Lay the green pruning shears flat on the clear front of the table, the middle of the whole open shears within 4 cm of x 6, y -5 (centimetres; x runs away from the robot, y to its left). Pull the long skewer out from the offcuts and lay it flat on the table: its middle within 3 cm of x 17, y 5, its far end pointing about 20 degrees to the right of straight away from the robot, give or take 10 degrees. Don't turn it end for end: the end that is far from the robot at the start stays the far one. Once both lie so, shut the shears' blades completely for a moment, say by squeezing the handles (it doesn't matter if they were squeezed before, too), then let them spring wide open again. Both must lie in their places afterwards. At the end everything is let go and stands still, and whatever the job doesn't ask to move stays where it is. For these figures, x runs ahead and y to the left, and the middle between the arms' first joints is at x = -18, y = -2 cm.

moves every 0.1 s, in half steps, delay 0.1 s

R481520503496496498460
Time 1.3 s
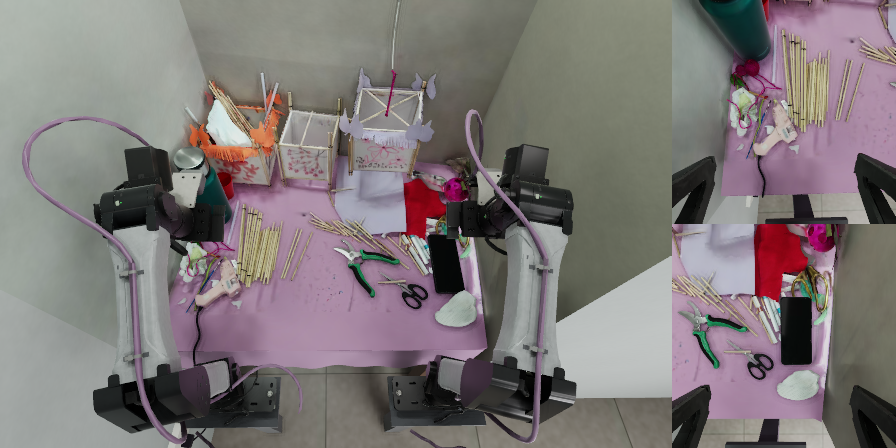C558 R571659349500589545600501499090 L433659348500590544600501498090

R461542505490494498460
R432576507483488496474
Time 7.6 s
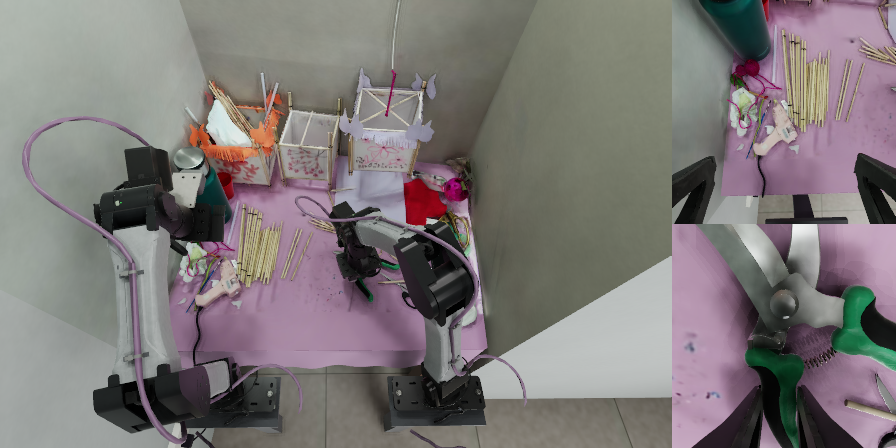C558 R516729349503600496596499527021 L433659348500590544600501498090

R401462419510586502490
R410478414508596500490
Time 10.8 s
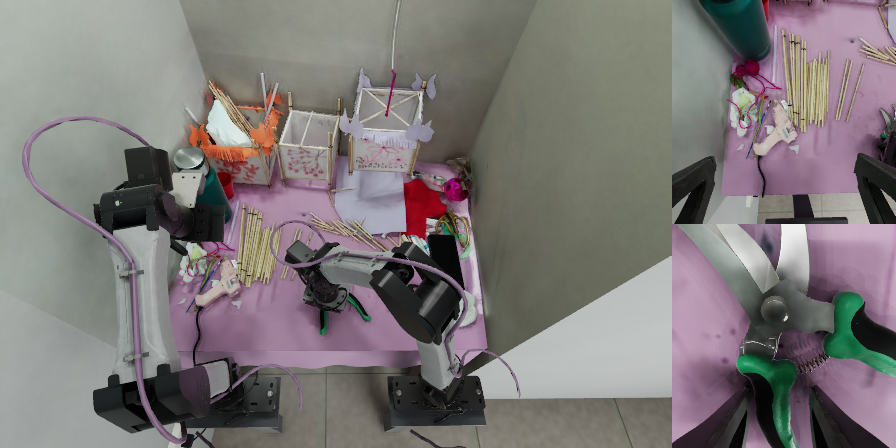C558 R497733332502600500596498471037 L433659348500590544600501498090

R504422507497492503500
R515400514498486504500
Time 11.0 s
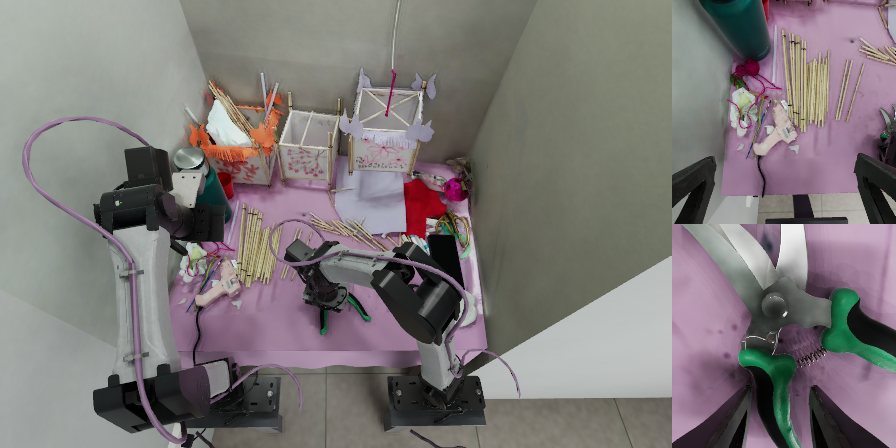C558 R497730332502600500596498471037 L433659348500590544600501498090

R562422536497458503500
R606456556497434500500
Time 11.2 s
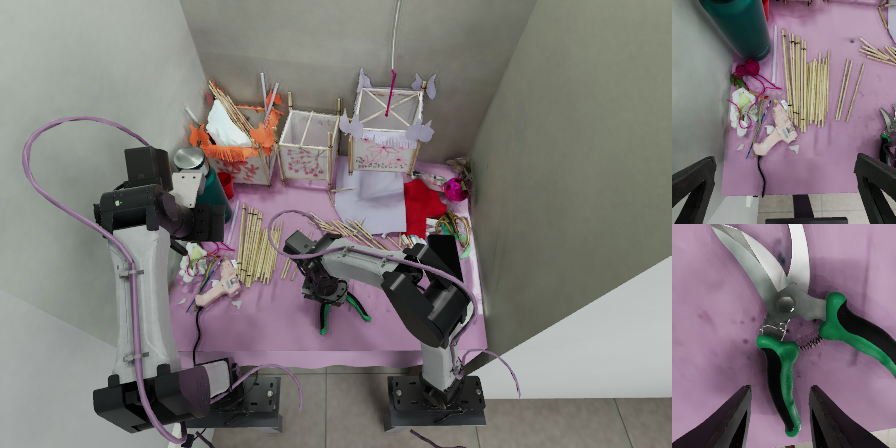C558 R498723334500600501597500475037 L433659348500590544600501498090

R636488569495412497500
R643506568495398497500
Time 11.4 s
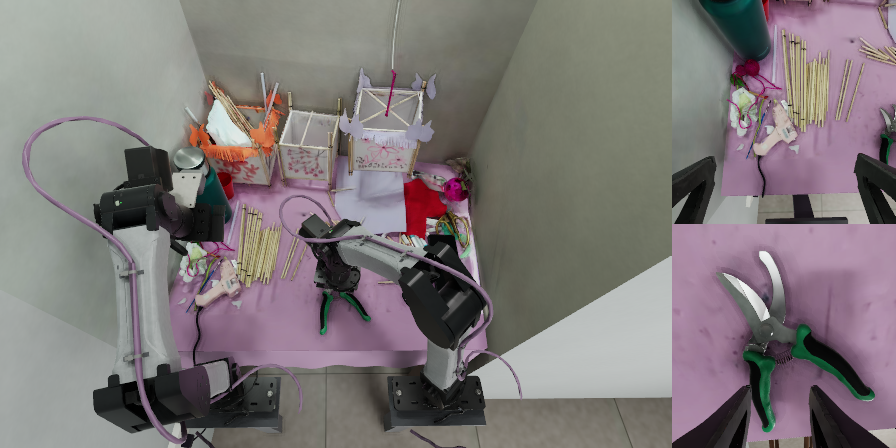C558 R507719341500600502599501486037 L433659348500590544600501498090

R638508567496386498500
R630506571497380500500
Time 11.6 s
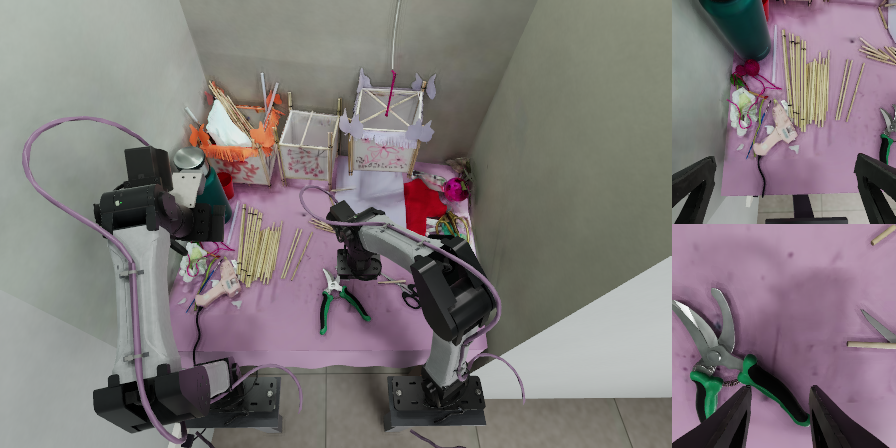C558 R519720348501600500600499506037 L433659348500590544600501498090

R621506569499382501500
R612508572499386501500
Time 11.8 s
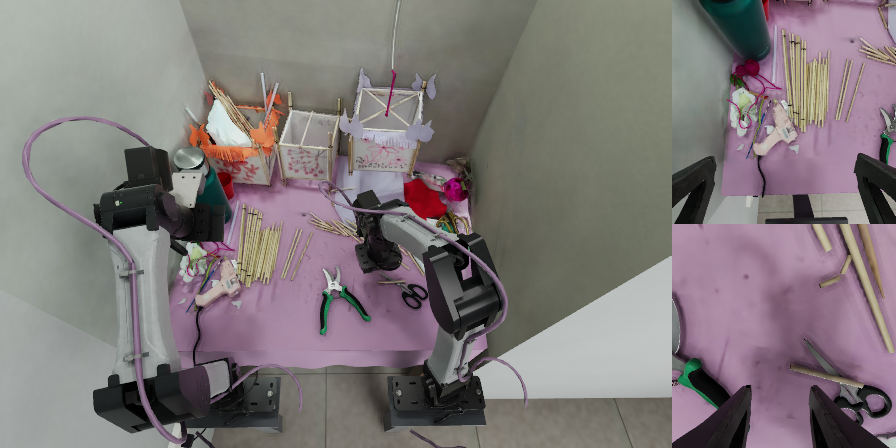C558 R531720353501600500596499530037 L433659348500590544600501498090

R587508562499402501500
R566508551499418501500
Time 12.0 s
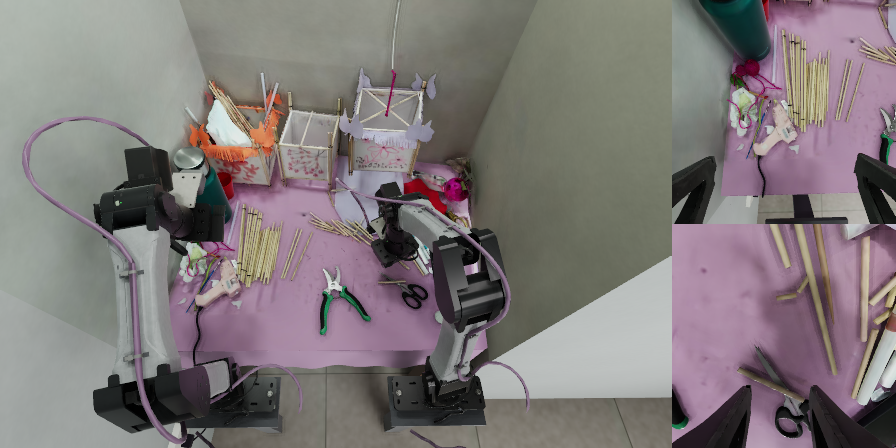C558 R541721359501600501586499551037 L433659348500590544600501498090

R532506527499442501500
R511504512497462503500
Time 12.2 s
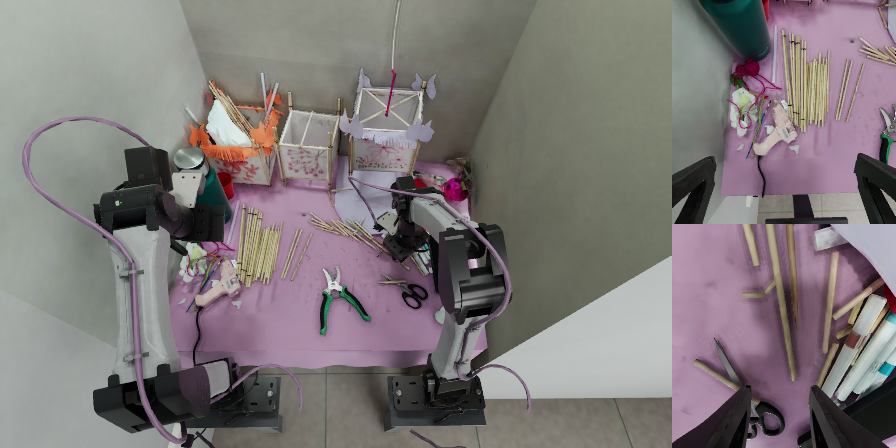C558 R547721363501600501576498565037 L433659348500590544600501498090

R497504503497478503500
R496504501497486503500
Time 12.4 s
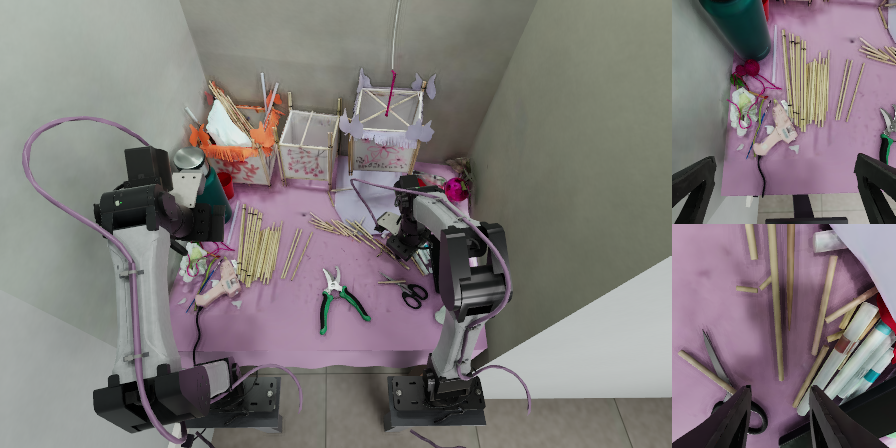C558 R548721363502600502570497571037 L433659348500590544600501498090

R496504501497492503500
R496504501497494503500
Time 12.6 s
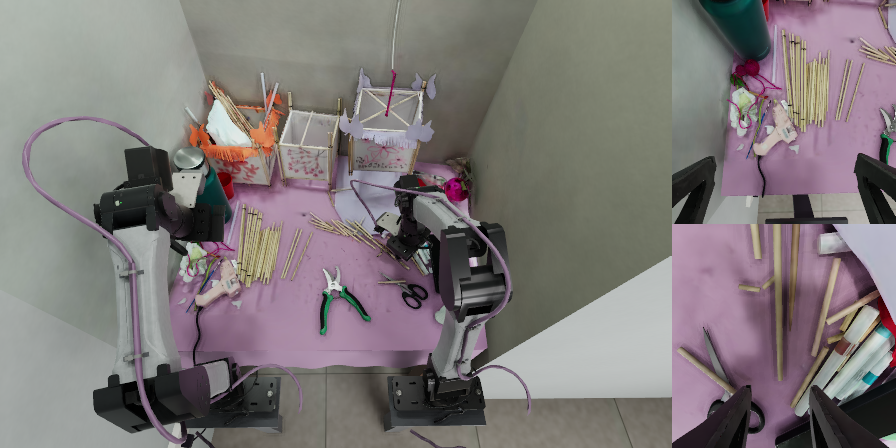C558 R548721363502600502568497573037 L433659348500590544600501498090

R496502501
R494502500
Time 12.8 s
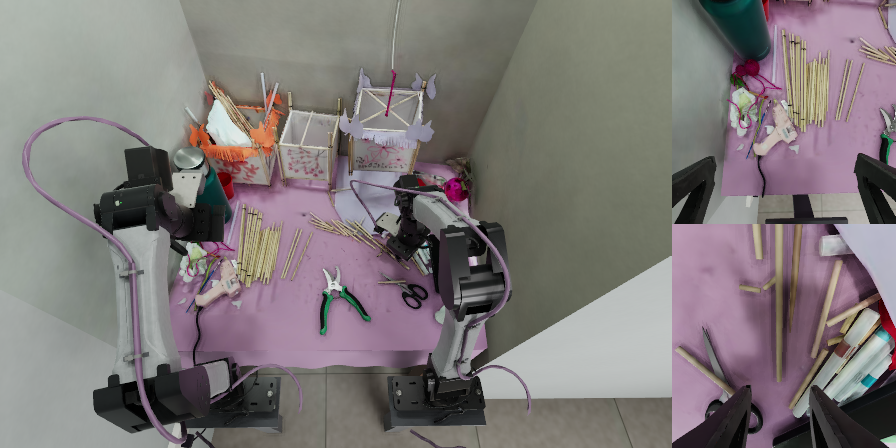C558 R548721364502600501567498574037 L433659348500590544600501498090

R496500498
R496500498
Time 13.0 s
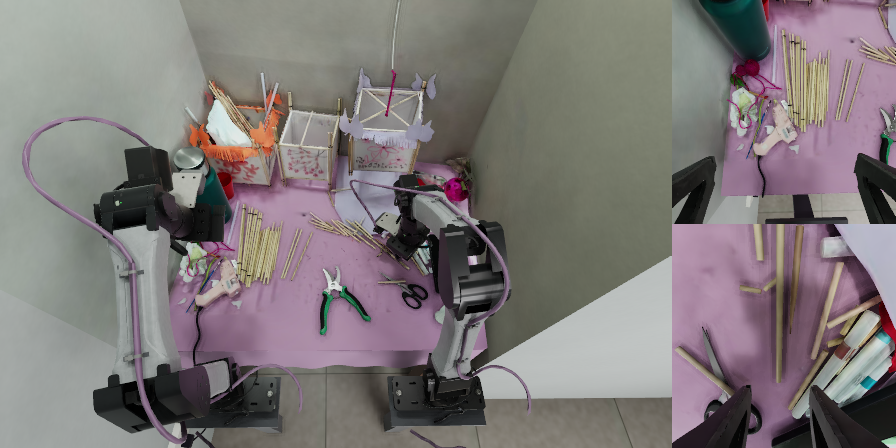C558 R548721364502600501566498575037 L433659348500590544600501498090

hold
hold
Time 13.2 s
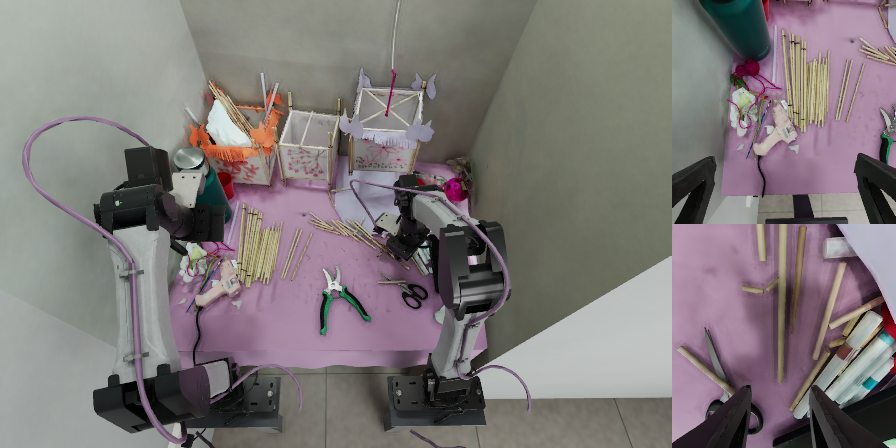C558 R548721363501600501566499575037 L433659348500590544600501498090

hold
hold
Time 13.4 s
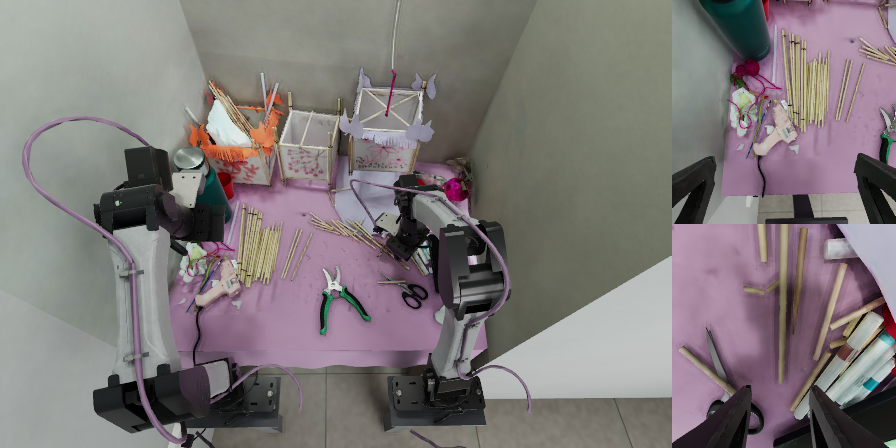C558 R548721363501600500566499575037 L433659348500590544600501498090

hold
R500518500500504500481
R499536499500506500481
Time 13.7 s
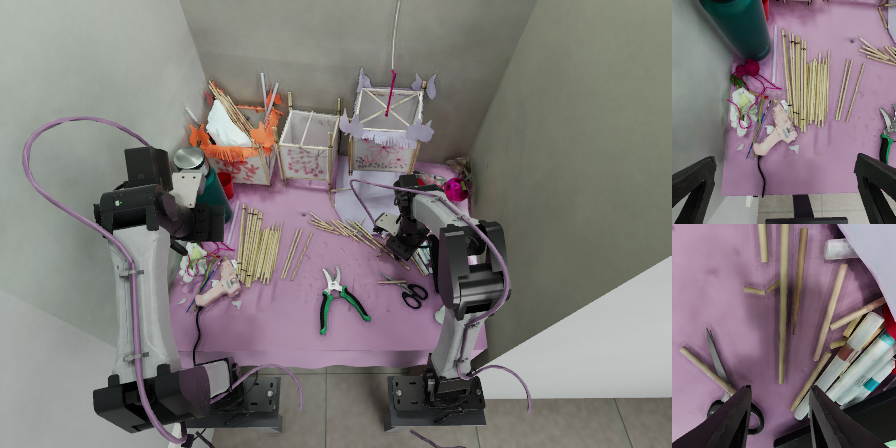C558 R548722363501600500566499575033 L433659348500590544600501498090

R499550499500508500489
R500558494500510500500
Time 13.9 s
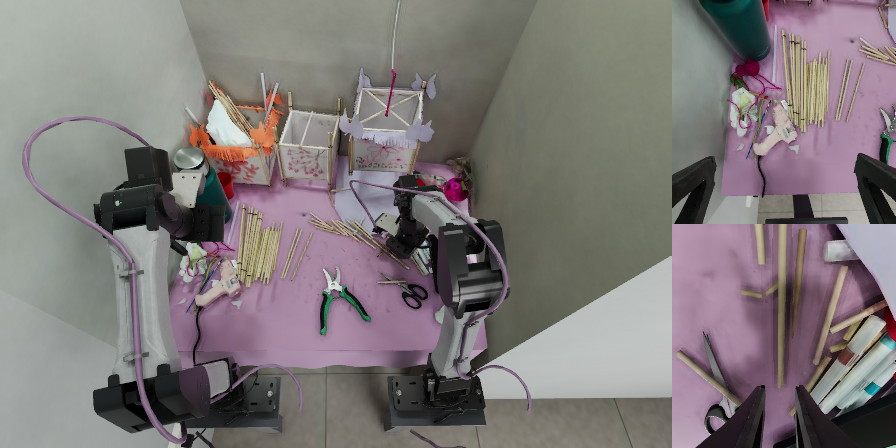C558 R548723364501600500567499574019 L433659348500590544600501498090

R502548496501508499500
R500536500503506500500
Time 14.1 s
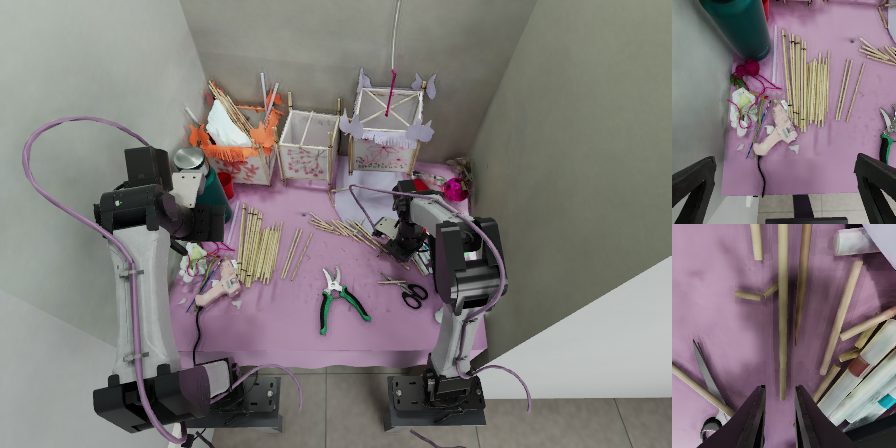C558 R548728363501600499568500573018 L433659348500590544600501498090

R500528503
R501526499
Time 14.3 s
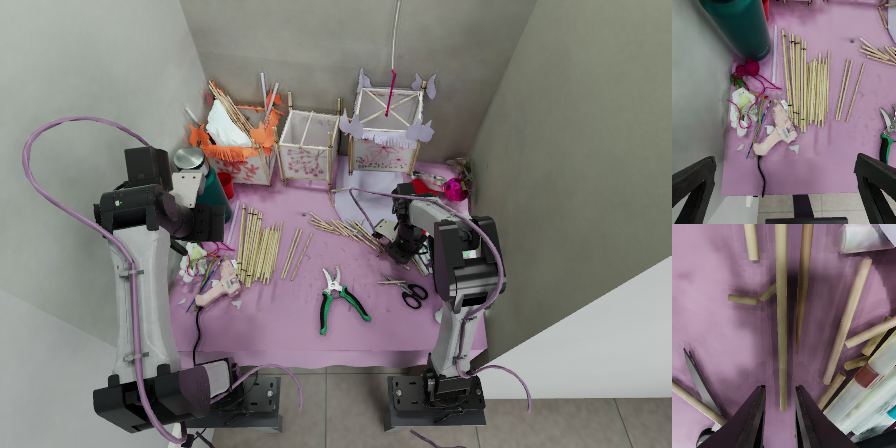C558 R548730364501600500569500573018 L433659348500590544600501498090

R500522494
R502518493
